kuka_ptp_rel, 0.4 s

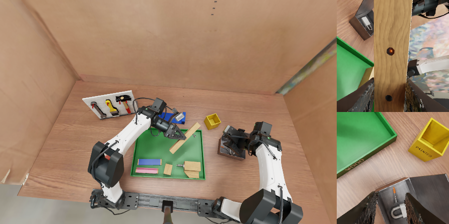R joints -22 89 67 -57 -27 -77, 318 -291 142, 34 36 -87, 83 -55 10, 34. L joints -24 108 89 -55 68 16, 298 -46 216, -28 -89 -35, -58 -13 80, 39. Camera 62 10 881, 48 3 -87, 8 -100 1

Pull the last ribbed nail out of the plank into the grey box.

R: PTP_REL {A1 2.90, A2 -10.90, A3 -8.64, A4 8.38, A5 -13.88, A6 13.13}
R: GRIP(35.9)
L: GRIP(0.0)
